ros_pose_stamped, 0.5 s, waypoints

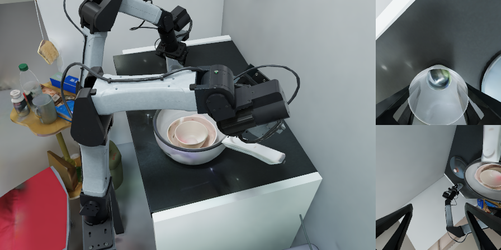R 392 -157 355, 46 82 -35, -60 -1 -80, 98. L 354 421 67, 23 30 -93, 76 -64 -2, 71. Camera 118 -722 852, 18 69 -70, 97 -24 1
right_pose: {position: {x: 0.3919, y: -0.1571, z: 0.3554}, orientation: {x: -0.709, y: 0.414, z: 0.008, w: 0.571}}
right_gripper: {position: 0.0982}
left_pose: {position: {x: 0.3544, y: 0.4207, z: 0.0669}, orientation: {x: -0.891, y: -0.412, z: -0.169, w: 0.087}}
left_gripper: {position: 0.0708}

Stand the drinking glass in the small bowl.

right_pose: {position: {x: 0.3919, y: -0.1570, z: 0.3556}, orientation: {x: -0.709, y: 0.415, z: 0.008, w: 0.570}}
left_pose: {position: {x: 0.3490, y: 0.3069, z: 0.1861}, orientation: {x: -0.954, y: -0.173, z: -0.240, w: 0.048}}
left_gripper: {position: 0.0655}
